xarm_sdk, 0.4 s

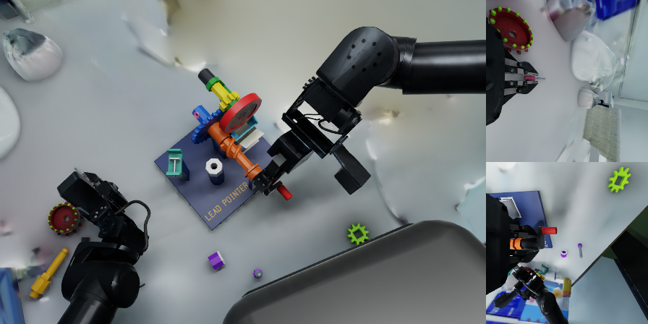R 295 -56 147, -22 60 -77, -27 72 64, 23. L 455 302 38, 77 35 -53, 40 -91 -1, 11. Camera 164 42 907, 23 -9 -97, -36 -93 0
right.set_servo_cartesian([295.5, -56.3, 146.9, 140.4, 0.0, -159.5])
right.set_gripper_position(183)
left.set_servo_cartesian([455.0, 301.6, 37.9, -179.3, -58.0, 23.2])
left.set_gripper_position(92)

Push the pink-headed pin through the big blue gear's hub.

right.set_servo_cartesian([299.4, -55.5, 147.7, 140.5, 0.4, -159.9])
right.set_gripper_position(0)
left.set_servo_cartesian([455.2, 263.0, 76.6, -177.3, -49.6, 7.2])
left.set_gripper_position(0)
